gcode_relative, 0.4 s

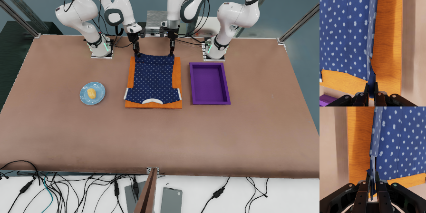R 140 -150 128, 40 17 -90, 91 0 41, 13. L 142 108 156, 40 0 -92, -92 0 -40, 11. Camera 838 29 932, -32 -1 -95, -2 100 0

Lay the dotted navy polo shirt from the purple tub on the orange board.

T1 G91 G1 X0.5 Y-0.3 Z0.5 A0.0 B-0.2 C0.0 S26.6
T2 G91 G1 X0.0 Y0.0 Z0.0 A0.0 B0.0 C0.0 S25.0
